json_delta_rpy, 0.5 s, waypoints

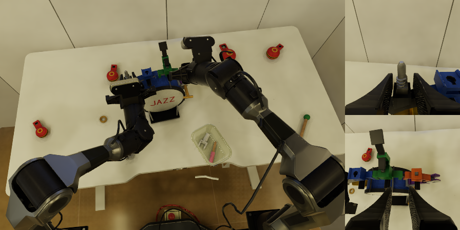R 415 -83 265, 61 27 -75, 19 -96 -19, 24. L 438 92 215, 97 16 -18, 16 -99 0, 29. Camera -7 -15 868, 43 -3 -90, -7 -100 -1

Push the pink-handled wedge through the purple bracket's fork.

{"right": {"position": {"x": 0.0, "y": 0.1, "z": -0.2}}, "left": {"position": {"x": 1.1, "y": 0.9, "z": 3.0}, "rotation": {"roll": 0.0, "pitch": -0.6, "yaw": 0.1}}}
